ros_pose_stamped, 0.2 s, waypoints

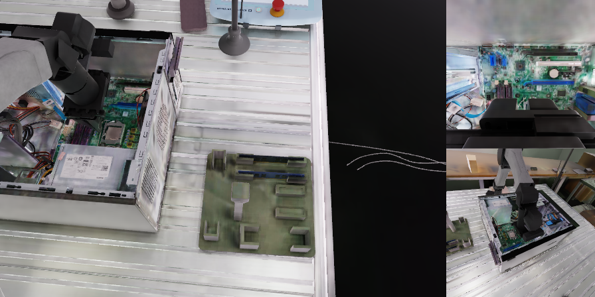R 365 217 41, 17 12 -98, 57 -82 -1, 0. Camera 255 -239 676, 34 30 -89, 64 -77 -2
pose: {position: {x: 0.3648, y: 0.2167, z: 0.0413}, orientation: {x: -0.950, y: -0.294, z: -0.098, w: 0.035}}
gripper: {position: 0.0000}

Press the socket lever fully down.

pose: {position: {x: 0.3584, y: 0.1995, z: 0.0980}, orientation: {x: -0.946, y: -0.293, z: -0.128, w: 0.046}}
